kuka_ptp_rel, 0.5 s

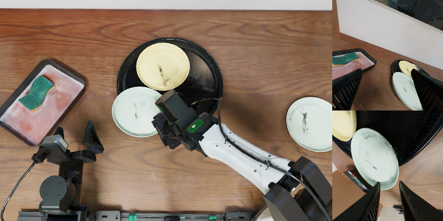R joints 44 96 58 -22 -10 100, 271 43 88, 25 45 -86, -76 -47 -46, 36. L joints -2 0 1 -6 -4 -20, 240 259 186, 99 6 -9, 8 -94 33, 92. Camera 49 17 885, 33 1 -94, 1 -100 0

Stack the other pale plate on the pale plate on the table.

R: PTP_REL {A1 0.40, A2 3.50, A3 0.44, A4 0.40, A5 0.25, A6 0.51}
R: GRIP(35.6)
